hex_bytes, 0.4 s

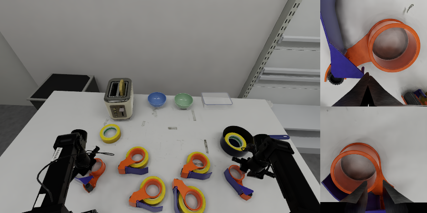R 412 727 273, 0 100 1, 89 0 -45, 18. L -306 712 276, 1 100 0, 47 0 88, 0. Camera 802, 1 72 70, 100 -2 0

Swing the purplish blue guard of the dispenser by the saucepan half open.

7127A27AE804801720FFF8048048027FF800805FFF
